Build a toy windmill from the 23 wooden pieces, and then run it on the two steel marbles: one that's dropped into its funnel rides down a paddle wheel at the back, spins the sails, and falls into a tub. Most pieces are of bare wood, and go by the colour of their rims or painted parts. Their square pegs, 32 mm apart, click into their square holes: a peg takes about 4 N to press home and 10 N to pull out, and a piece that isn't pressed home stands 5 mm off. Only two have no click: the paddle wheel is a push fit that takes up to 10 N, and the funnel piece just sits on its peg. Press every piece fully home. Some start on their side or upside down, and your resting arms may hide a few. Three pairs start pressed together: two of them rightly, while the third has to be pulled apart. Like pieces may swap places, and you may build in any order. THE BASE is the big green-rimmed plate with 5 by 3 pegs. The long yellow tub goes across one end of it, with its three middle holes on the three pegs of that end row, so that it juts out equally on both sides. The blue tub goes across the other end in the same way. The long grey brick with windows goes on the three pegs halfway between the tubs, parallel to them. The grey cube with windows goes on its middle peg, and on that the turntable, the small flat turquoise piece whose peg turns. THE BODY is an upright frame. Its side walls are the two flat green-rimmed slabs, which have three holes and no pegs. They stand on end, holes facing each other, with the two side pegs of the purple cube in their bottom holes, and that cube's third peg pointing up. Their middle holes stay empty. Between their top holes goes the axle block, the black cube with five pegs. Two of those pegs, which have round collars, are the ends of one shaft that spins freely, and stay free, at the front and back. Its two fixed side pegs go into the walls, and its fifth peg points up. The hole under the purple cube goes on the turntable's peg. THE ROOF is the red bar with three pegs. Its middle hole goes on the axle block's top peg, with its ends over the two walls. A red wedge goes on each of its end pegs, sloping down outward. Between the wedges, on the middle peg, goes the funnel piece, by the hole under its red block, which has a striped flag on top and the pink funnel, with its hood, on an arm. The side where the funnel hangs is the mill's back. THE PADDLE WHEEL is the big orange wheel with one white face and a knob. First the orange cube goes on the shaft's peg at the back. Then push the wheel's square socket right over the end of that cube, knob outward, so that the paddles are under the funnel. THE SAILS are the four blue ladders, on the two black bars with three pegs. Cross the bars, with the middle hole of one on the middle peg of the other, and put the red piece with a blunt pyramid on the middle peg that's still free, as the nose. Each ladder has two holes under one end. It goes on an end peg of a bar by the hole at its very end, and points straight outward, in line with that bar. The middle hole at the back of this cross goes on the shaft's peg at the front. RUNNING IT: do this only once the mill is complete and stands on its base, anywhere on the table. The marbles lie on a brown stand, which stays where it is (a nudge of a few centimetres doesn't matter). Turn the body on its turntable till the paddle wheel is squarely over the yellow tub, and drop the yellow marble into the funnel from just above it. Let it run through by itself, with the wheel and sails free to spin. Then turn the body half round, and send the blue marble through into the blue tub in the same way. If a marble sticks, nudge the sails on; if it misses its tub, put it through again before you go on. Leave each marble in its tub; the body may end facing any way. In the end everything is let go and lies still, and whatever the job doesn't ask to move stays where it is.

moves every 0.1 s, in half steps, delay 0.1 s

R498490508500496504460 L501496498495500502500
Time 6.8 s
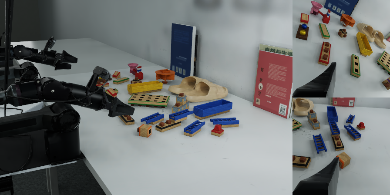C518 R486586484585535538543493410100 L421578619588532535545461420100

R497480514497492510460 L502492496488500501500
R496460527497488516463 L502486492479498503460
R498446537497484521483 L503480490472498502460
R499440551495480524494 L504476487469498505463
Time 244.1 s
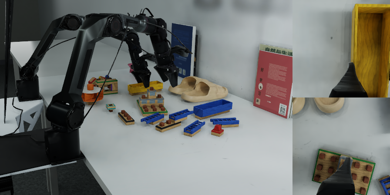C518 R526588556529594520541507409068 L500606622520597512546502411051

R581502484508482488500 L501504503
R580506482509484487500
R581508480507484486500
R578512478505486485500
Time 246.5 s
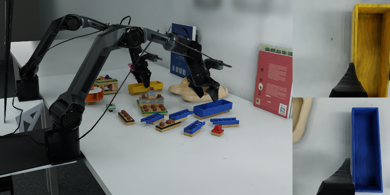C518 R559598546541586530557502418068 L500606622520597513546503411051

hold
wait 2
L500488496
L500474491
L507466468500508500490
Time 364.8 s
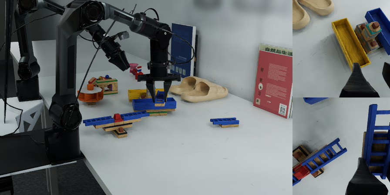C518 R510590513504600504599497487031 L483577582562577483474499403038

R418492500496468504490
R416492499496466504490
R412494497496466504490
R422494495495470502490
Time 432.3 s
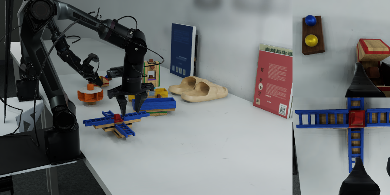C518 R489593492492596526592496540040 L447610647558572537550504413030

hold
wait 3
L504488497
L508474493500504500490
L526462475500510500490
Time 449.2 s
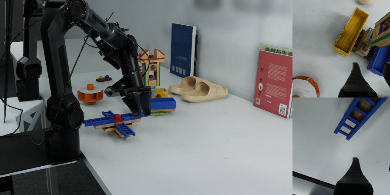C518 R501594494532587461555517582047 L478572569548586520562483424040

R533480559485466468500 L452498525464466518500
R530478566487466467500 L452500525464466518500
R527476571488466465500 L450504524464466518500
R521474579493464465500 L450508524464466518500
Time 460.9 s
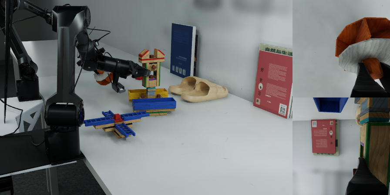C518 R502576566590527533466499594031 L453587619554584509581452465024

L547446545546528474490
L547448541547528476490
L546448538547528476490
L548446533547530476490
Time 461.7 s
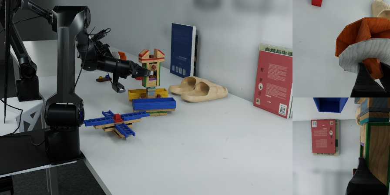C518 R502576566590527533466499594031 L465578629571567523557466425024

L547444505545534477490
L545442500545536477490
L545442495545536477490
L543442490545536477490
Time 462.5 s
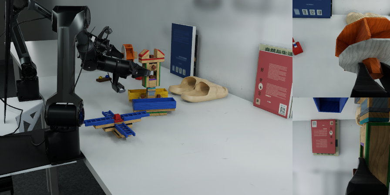C518 R502576566590527533466499594031 L476571627585550518522498402024

L537442471538540477490
L535444466538542477490
L532446462538542477490
L529448459537542478490
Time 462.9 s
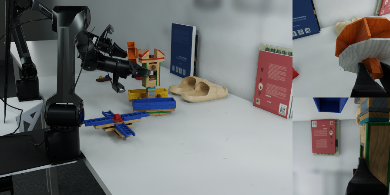C518 R502576566590527533466499594031 L480569622590543508502516401024

L527450458537542478490
L525452454536542477490
L521456452534544477490
L518458451533544478490
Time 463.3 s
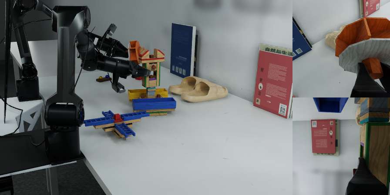C518 R502576566590527533466499594031 L484567616593537496483533407024

L516462450533544478490
L515464447530546479490
L512466448530546479490
L510470447528546478490
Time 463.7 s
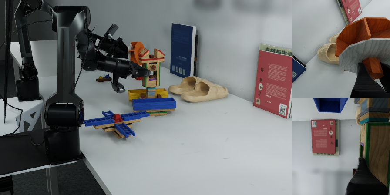C518 R502576566590527533466499594031 L486567609592534480465549420024

L510472449528546478490
L510476452528546480490
L514476453528546480490
L516480454528546480490
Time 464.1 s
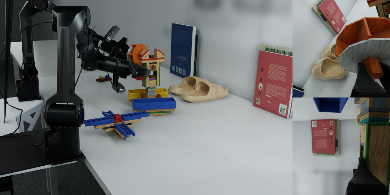C518 R502576566590527533466499594031 L488568602587533464452562438024

L519484458528546480490
L518490455525546481490
L515492456525544481490
L507486463516534486490
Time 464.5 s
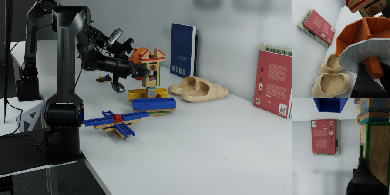C518 R502576566590527533466499594031 L492571597580534451445573460024

L505482462511528487490
L504480464508522488490
L504480464505520489490
L502478468505518489490
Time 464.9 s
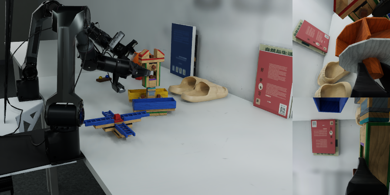C518 R502576566590527533466499594031 L493573593576535445443576470024

L502476470503514490490
L500474469502512492490
L501472467499510493490
L503472470499508493490
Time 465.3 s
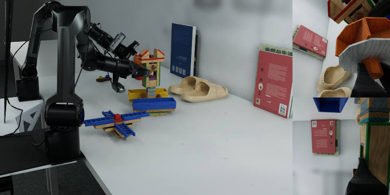C518 R502576566590527533466499594031 L494573590574535442442578474024

L502472479499506493490
L500472487499504493490
L500472491499502493490
L501472494499502493490
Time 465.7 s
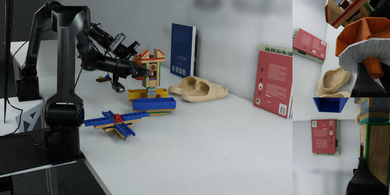C518 R502576566590527533466499594031 L494574588573535441442578475024

L499472493498502495490
L500472491498504495490
L500474491498502495490
L499476493
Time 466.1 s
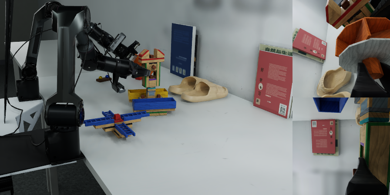C518 R502576566590527533466499594031 L494573588573535441443578475024

L496482494
L497488496
L499494497
hold
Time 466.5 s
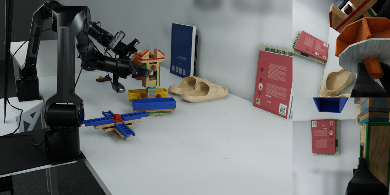C518 R502576566590527533466499594031 L494571587573534440444579475024

hold
hold
L502496496500502500490
L504494493500504500490
L504496493
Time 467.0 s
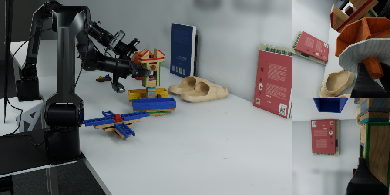C518 R502576566590527533466499594031 L495569587573532440444579475024

L502502492
L501508494
L500510496
L501512498
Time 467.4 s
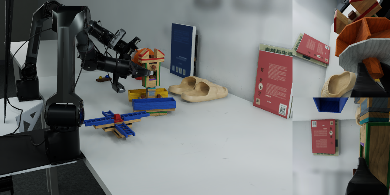C518 R502576566590527533466499594031 L495568586573532439444579475024

L500512500
L500512500
L502512501
L502510501
L501510503
L501510503
L501508503
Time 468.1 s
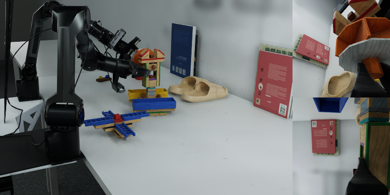C518 R502576566590527533466499594031 L495569585572532439444579476024

L501506503
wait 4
L498502504
L496506507
L497504505
L497504501
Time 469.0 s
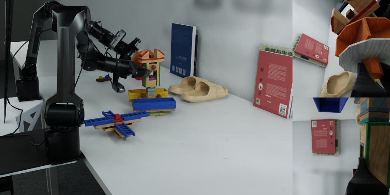C518 R502576566590527533466499594031 L495569586572533439444579476024

L498504499
L499504497
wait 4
L498502499499500497490
L499500497
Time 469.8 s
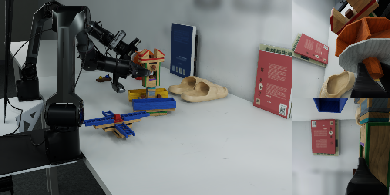C518 R502576566590527533466499594031 L495570586572533439444579477024

L502500496
L503498495
L501496494
L499496493
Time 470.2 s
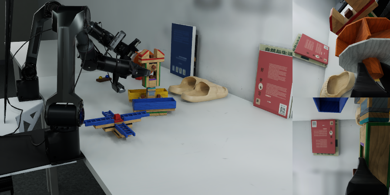C518 R502576566590527533466499594031 L495570585572532439444580476024

L503496495
L504494497
L505496498
L505498498
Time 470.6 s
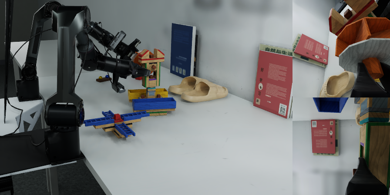C518 R502576566590527533466499594031 L495570585572533439444580476024

L504498497
L503498495
L501496494
L499494493
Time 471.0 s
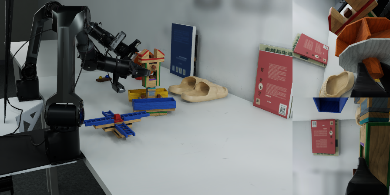C518 R502576566590527533466499594031 L495571585572533439444580476024

L501494494
L504494493
L502494492
L502494492
L504494493
L504494493
L501494494
L501494494
L501494494
L503494495
L502494496
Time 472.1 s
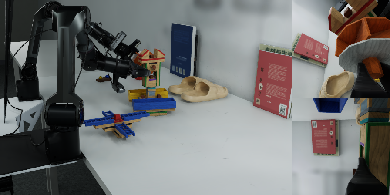C518 R502576566590527533466498594031 L496571585572533439444579476024

L500494496
L499496497
L499496497
L499496497
L499496497
L499496497
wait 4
L497496505503502499490
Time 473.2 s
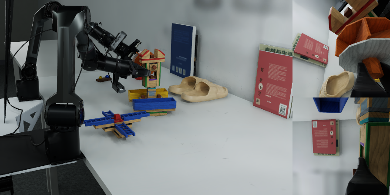C518 R503576565591527533466498594031 L496571585573533439444579476024

L496496513504502500490
L496496512
L494496517
L491496522
L491496522
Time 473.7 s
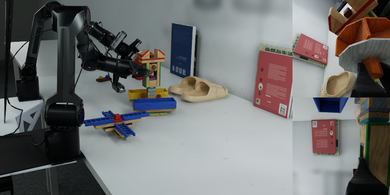C518 R503576566590527533466499594031 L496570585572533439444579477024

L494498517
L496504512
L498504513
L499506511
L497506510
L497506510
L497506510
L497506510
L497506510
L497504510
L499504511
L499504511
L500504509
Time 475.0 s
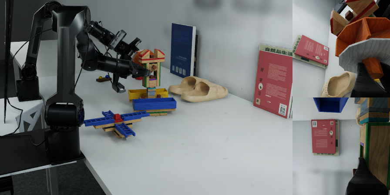C518 R503576566590527533466499594031 L495570585572533438444580478024

L500504509
L499502506
L500502504
L500502504
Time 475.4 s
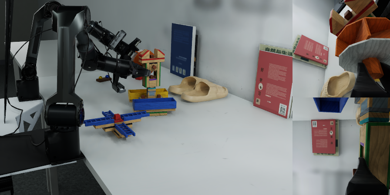C518 R503576566590527533466499594031 L495570585572533439444580478024

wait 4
L498502504498500499490
L498502508496498498490
L498504504
L499502497
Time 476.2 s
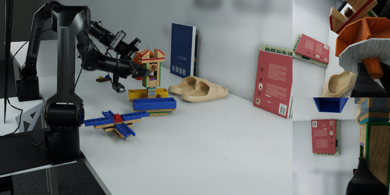C518 R503576566590527533466499594031 L495570587572533439445581478024

L502498492
L502498492
L503498495
L503498495
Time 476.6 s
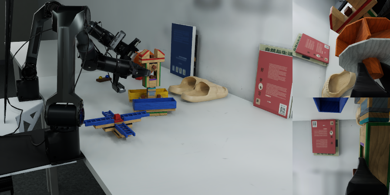C518 R503576566590527533466499594031 L495570587573533440445581478024

L503500495
L503498495
L503498495
L501500494
L501502494
L500502496
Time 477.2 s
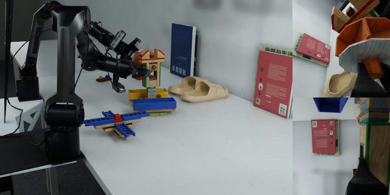C518 R503576566590527533466499594031 L496570587573532440446581477024

L499504497
L498504499
L498504499
hold
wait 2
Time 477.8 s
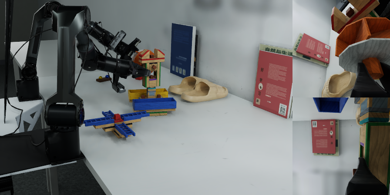C518 R503576566590527533466499594031 L496570586573532439445580476024

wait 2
L500500500
L499502497500504500490
hold
L502500496
hold
L502496501
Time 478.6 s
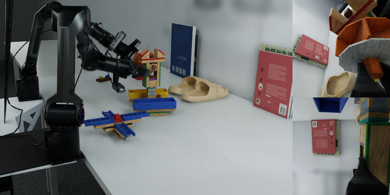C518 R503576566590527533466499594031 L495571586572532438444580476024

L502496501
L502496501
L502494501
L502496501
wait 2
